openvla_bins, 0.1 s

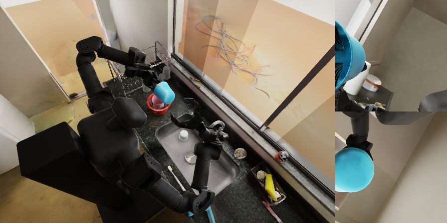R 31 -44 829, -75 -66 -11, 66 -72 -19, 95. L -10 -85 820, 57 66 -49, -41 74 53, 18. Camera 1181, 0 -59 -81

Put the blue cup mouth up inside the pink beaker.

128 128 128 128 128 128 254 128 128 128 128 128 128 151
